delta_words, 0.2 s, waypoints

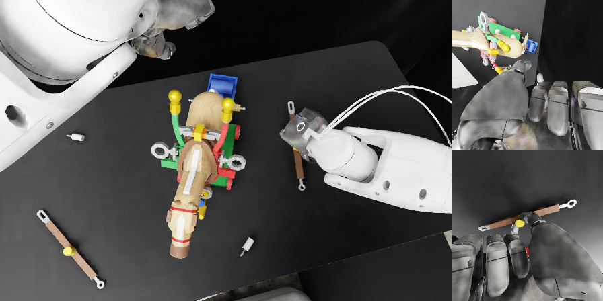R 183 693 260, 27 95 16, 51 0 -86, 17, tips -38 -88 192, -36 -111 192, -18 -80 94, 2 -81 88, 23 -81 82. L -69 341 299, -20 90 38, 60 -19 78, 32, tips -41 80 195, -40 119 196, -17 77 97, 3 78 91, 24 78 85. Camera 727, 0 94 34, 100 0 0

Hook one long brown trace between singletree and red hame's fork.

R right 1 up 31 away 1 tipaway 0 close 17l500500500 L right 0 open 1t500500500i500500500l500500500
